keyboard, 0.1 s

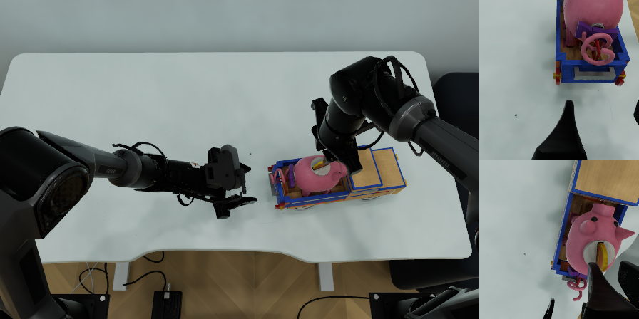R 169 627 291, 1 100 1, 37 1 -93, 23. L 22 728 263, 81 58 13, 16 0 -99, 62. Camera 854, 1 92 40, 100 -1 0

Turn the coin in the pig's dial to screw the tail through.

-
